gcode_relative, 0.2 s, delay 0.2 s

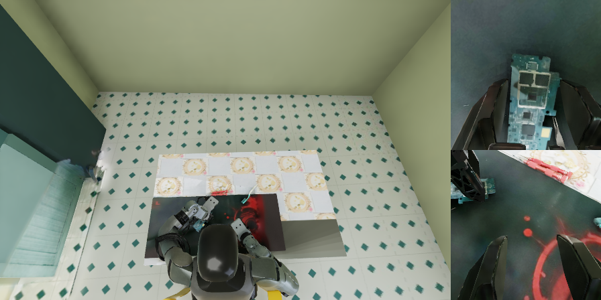R 204 -50 86, 69 46 -56, 59 -81 5, 40. L 255 81 23, 16 -15 -98, -62 -79 2, 45. Camera 3 -8 1156, 50 0 -87, 0 -100 0

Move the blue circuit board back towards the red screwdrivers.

T1 G91 G1 X0.0 Y0.0 Z0.0 A0.0 B0.0 C0.0 S39.7
T2 G91 G1 X0.4 Y0.6 Z-0.3 A0.0 B0.0 C0.0 S35.1
